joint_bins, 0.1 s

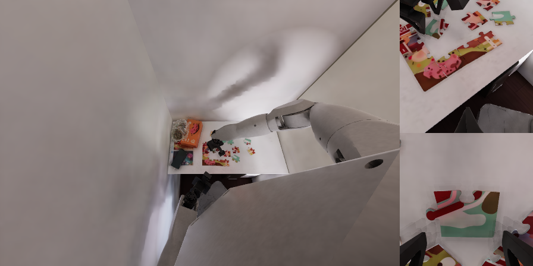R joints -31 -48 86 77 64 24 39, 385 -293 21, -1 -1 -100, 19 98 -1, 67. L joints -12 28 -50 -98 -7 15 23, 238 -92 136, 20 -75 -63, -97 -25 -1, 0. Torso joints -36. Base. Head -38 65. Camera 183 7 983, 34 -27 -90, -62 -79 0

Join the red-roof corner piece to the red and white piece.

128 129 128 126 129 128 127 175 128 128 128 128 128 128 128 0 128 128 128 128 128 128
